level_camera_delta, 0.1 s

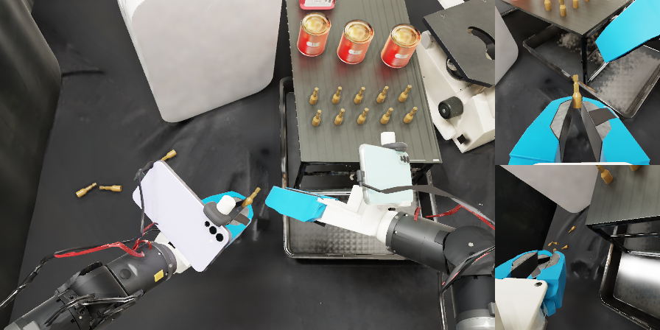R 67 686 244, -68 55 48, 69 70 17, 26. L 5 735 240, 58 60 56, 66 5 -75, 10. Camera 886, 1 92 40, 100 -2 0

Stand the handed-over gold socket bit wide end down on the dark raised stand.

R496502495497498502501 L506487500503502498490
